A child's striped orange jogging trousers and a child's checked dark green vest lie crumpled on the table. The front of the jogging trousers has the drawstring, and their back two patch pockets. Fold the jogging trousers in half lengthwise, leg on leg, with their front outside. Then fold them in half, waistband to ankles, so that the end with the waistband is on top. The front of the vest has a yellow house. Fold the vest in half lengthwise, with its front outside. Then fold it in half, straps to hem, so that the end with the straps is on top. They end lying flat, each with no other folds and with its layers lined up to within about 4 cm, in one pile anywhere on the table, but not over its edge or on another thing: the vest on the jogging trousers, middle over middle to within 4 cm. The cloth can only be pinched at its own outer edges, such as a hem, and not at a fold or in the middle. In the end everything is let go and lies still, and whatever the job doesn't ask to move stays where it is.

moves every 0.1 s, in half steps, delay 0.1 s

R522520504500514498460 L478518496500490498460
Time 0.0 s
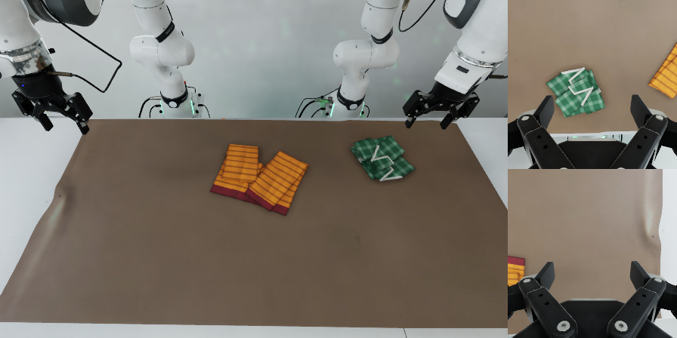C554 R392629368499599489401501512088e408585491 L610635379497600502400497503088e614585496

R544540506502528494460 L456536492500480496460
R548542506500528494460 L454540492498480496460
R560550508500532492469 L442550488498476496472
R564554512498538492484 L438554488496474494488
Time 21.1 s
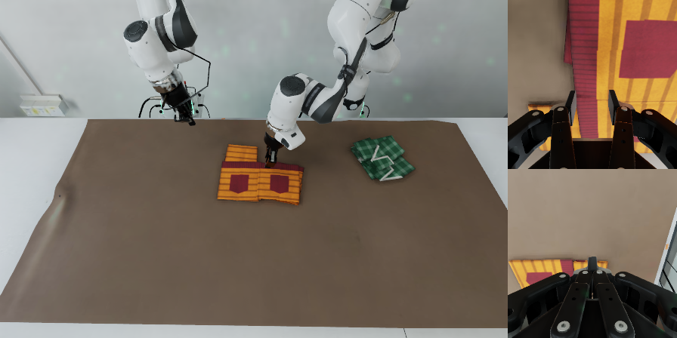C554 R449682429525597500507498600000e405588542 L514710408485599501492500400041e596591485

L484526500
L484526500
L484526498
L484526498
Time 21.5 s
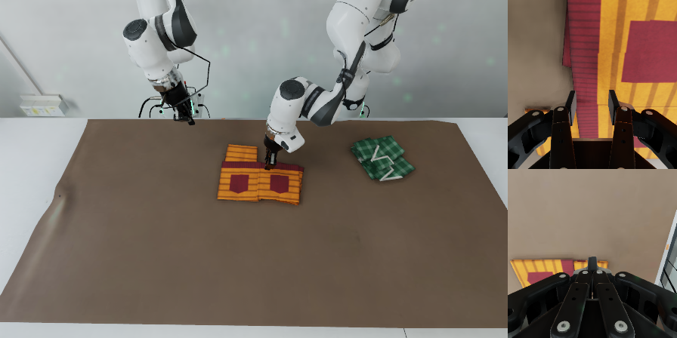C554 R449682429525597499507499600000e404588543 L514713408484599501493500400041e595591483

L486526498
L486520498
L486514498
L486510496
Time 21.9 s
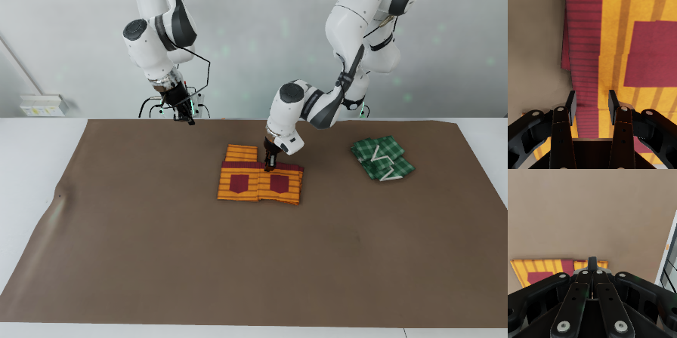C554 R449682429525597499507499600000e404588543 L514715408484599502493500400041e595592482

L486506496
L488506498
L492504496
L496502494
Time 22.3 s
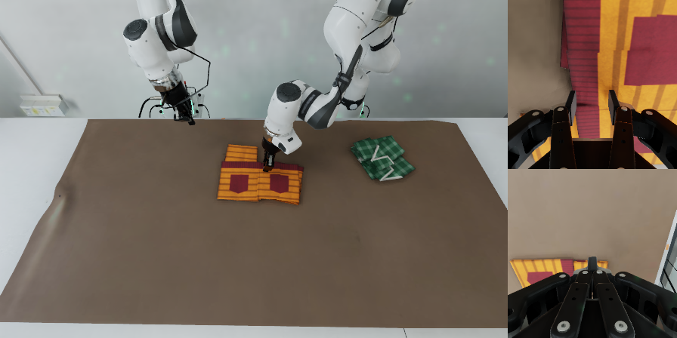C554 R449682429525597499507499600000e404588543 L512716409485599500492498400041e594592482

L498500492
L500500494
L500500496
hold
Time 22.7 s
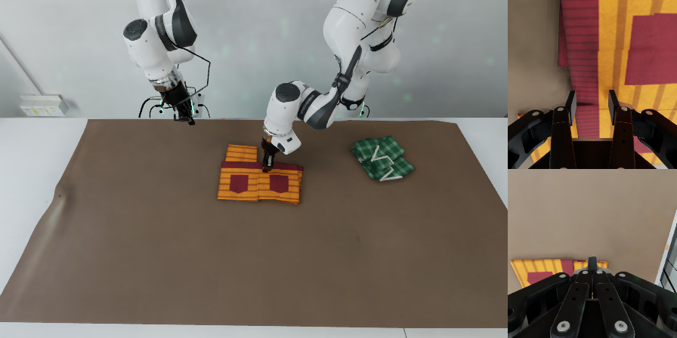C554 R449682429525597499507499600000e404588543 L512716408485599499492498400041e594592482

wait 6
L506500506
L508500510
L510500514
L514500518
L518500522
L520500524
